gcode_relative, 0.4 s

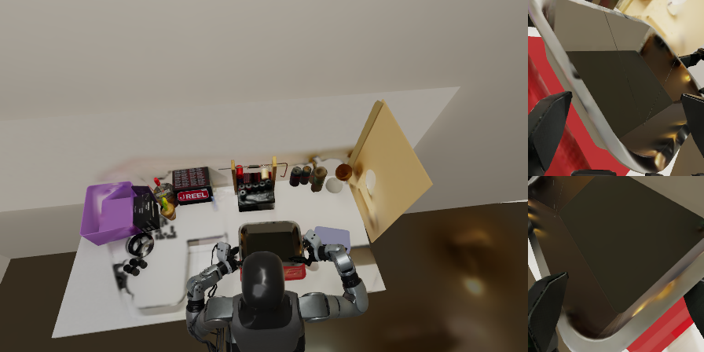R 222 -128 154, 25 78 -58, 74 -53 -40, 82. L 221 65 162, 60 -76 -25, -53 -61 59, 82. Camera -113 28 1227, 54 -3 -84, -3 -100 2

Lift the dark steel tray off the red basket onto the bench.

T1 G91 G1 X0.1 Y2.6 Z0.9 A-0.1 B-0.1 C0.2 S81.8
T2 G91 G1 X-0.3 Y2.2 Z0.7 A0.0 B-0.1 C0.4 S81.8
